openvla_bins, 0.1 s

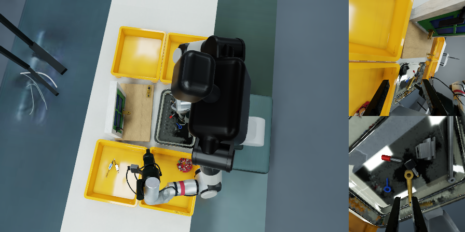R 66 13 1427, 0 24 97, 67 -72 18, 16. L -136 215 1296, -13 -54 83, -14 -82 -55, 63. Camera 1457, 0 -20 -98

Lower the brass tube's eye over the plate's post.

128 125 129 130 127 122 63 128 128 128 128 128 128 252
